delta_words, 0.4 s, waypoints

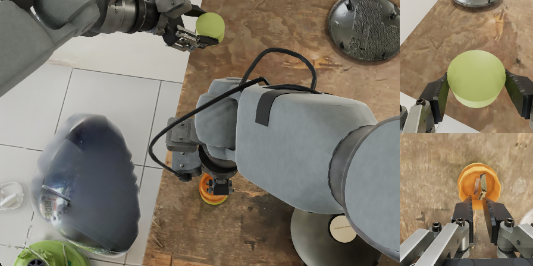R 33 882 215, 1 100 -1, 2 1 100, 15. L 19 853 508, 74 64 21, 28 0 -96, 55. Camera 960, 0 94 33, 100 0 0

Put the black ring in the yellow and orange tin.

R up 25 away 4 tipaway 1 open 11 L right 0 tipaway 0 close 12
